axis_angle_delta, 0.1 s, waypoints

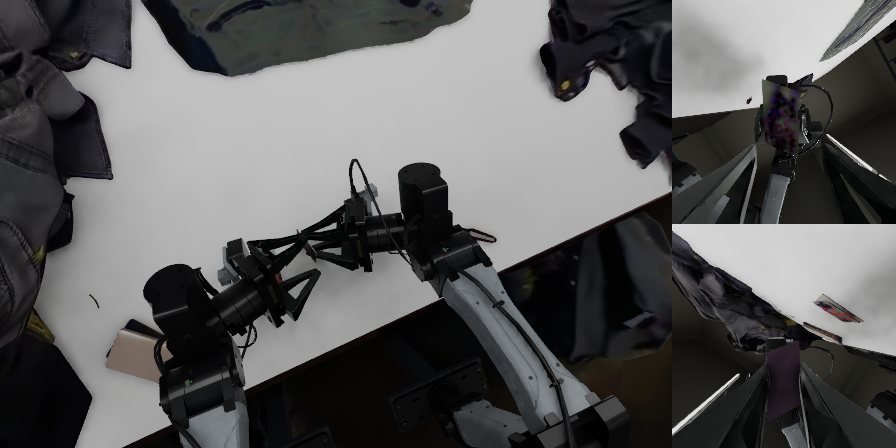R 407 -17 115, 19 93 -31, -86 1 -51, 34. L 392 5 153, 19 -94 -30, 86 1 51, 70. Camera 493 36 701, -12 -16 -98, -32 -93 19

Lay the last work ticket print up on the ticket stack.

right position: -0.2 0.5 2.7; rotation: 0.56 -0.73 0.39 4.8; gripper: 3.0
left position: -0.3 -0.3 1.5; rotation: -0.39 -0.82 -0.42 3.3; gripper: 7.1
